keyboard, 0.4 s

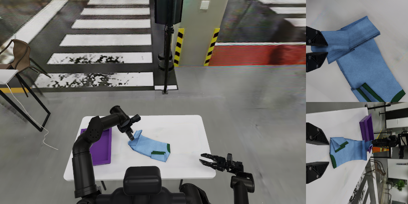R 358 1139 443, -86 28 42, 44 -1 90, 34. L -166 1157 605, 14 99 -1, 65 -10 -76, 12. Camera 1313, 0 76 65, 100 0 0

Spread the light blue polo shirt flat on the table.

L> d5 r53 s2 i4 e19 j6 x12
